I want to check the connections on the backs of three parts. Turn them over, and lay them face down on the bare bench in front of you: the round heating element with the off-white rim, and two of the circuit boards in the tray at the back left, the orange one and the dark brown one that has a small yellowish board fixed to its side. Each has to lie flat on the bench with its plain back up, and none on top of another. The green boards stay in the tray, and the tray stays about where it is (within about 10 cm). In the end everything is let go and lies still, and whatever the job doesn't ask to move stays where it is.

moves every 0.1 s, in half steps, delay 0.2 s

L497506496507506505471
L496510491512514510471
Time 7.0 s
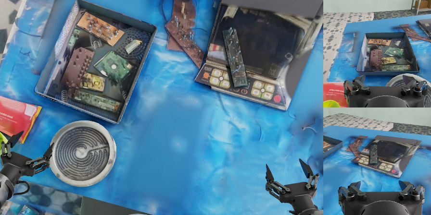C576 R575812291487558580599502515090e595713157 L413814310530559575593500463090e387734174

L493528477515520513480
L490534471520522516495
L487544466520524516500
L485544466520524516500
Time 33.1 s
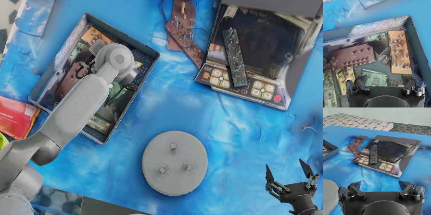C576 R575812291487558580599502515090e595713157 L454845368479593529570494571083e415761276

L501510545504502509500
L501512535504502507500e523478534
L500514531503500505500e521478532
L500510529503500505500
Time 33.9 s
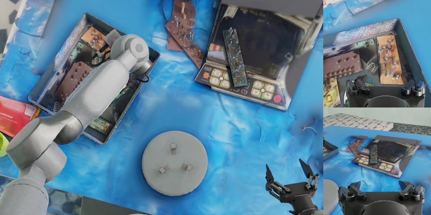C576 R575812291487558580599502515090e595713157 L456853380470590531572500569083e429754287

L502502518e510484518
L502502518e510484520
L499496516
L499494513
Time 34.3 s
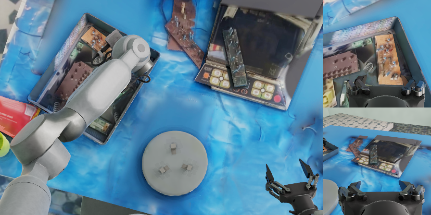C576 R575812291487558580599502515090e595713157 L456855381469590532573500569083e431753289

L502492512
L502492512
L504492511
L504492511
L504494509
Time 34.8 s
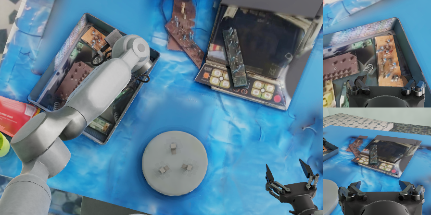C576 R575812291487558580599502515090e595713157 L456856382469589532573501569083e431752290

L502494508
L502494508
L502494508
L504494507
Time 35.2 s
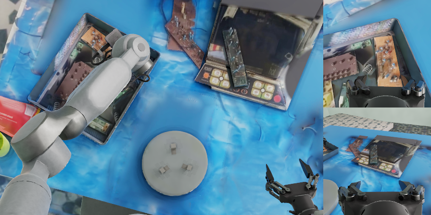C576 R575812291487558580599502515090e595713157 L456856382469589532573500569083e431752290

L504494507
L502494508
L502494508
L501494506
L501494506
L501496506
L501496506
L503496505
L503496505
L501496506
L501496506
L501496506
L501496506
L501496506
L502502508
L502506508
L501510504
L498512502
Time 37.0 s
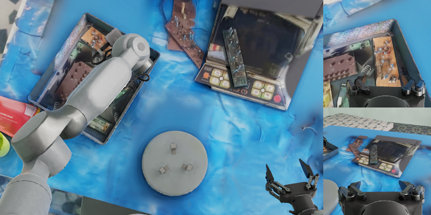C576 R575812291487558580599502515090e595713157 L456856383469589533573499569083e432752290

L499512504
L499512504500498502500e519488512
L499510504
L496508503
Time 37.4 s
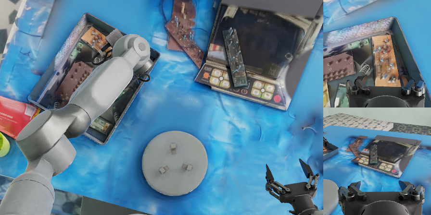C576 R575812291487558580599502515090e595713157 L457858384469589533572499569083e435751291

L496510501
L498512500
L500512502
L498510500
